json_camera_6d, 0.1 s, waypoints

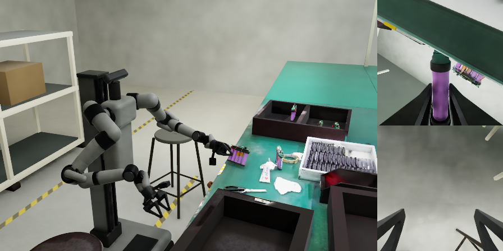R -109 387 1593, 65 75 -13, -32 11 -94, 89. L 230 152 1907, 72 36 -59, 58 16 80, 21. Base. Camera 844, 0 -94 -34
{"right": {"position": [-0.109, 0.387, 1.593], "rotation": [0.693, -0.651, -0.310, -0.318, 0.110, -0.942], "gripper": 0.089}, "left": {"position": [0.230, 0.152, 1.907], "rotation": [-0.387, 0.917, 0.092, 0.579, 0.164, 0.799], "gripper": 0.021}, "base": [0.000, 0.000, 0.000]}

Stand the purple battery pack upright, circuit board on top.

{"right": {"position": [-0.108, 0.386, 1.593], "rotation": [0.691, -0.652, -0.311, -0.320, 0.110, -0.941], "gripper": 0.089}, "left": {"position": [0.236, 0.152, 1.907], "rotation": [-0.261, 0.932, 0.254, 0.631, -0.035, 0.775], "gripper": 0.000}, "base": [0.000, 0.000, 0.000]}
